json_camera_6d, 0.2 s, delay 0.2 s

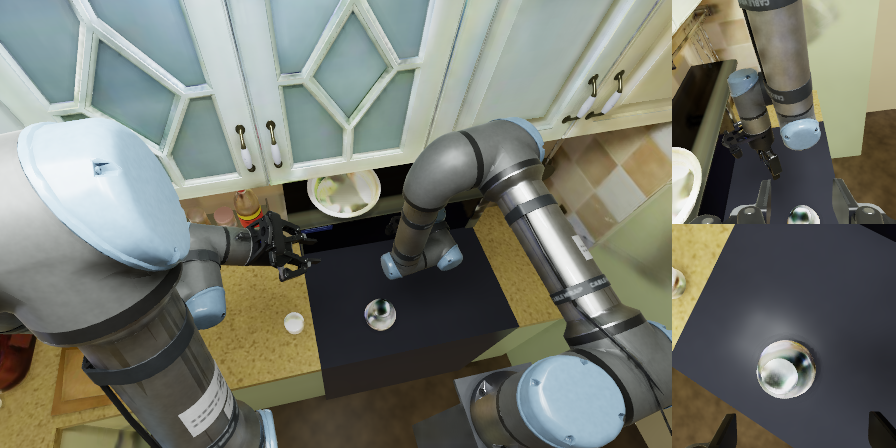R 219 140 1325, -19 56 80, 73 -46 50, 88. L -52 63 853, 78 10 62, 18 91 -38, 45. Camera 1561, 0 -53 -85
{"right": {"position": [0.219, 0.140, 1.325], "rotation": [-0.653, -0.685, 0.325, 0.733, -0.462, 0.499], "gripper": 0.088}, "left": {"position": [-0.052, 0.063, 0.853], "rotation": [0.601, -0.408, -0.687, 0.184, 0.907, -0.378], "gripper": 0.045}}

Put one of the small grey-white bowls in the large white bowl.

{"right": {"position": [0.195, 0.274, 1.436], "rotation": [-0.722, -0.595, 0.353, 0.691, -0.586, 0.424], "gripper": 0.088}, "left": {"position": [-0.052, 0.063, 0.853], "rotation": [0.601, -0.407, -0.688, 0.183, 0.908, -0.378], "gripper": 0.045}}
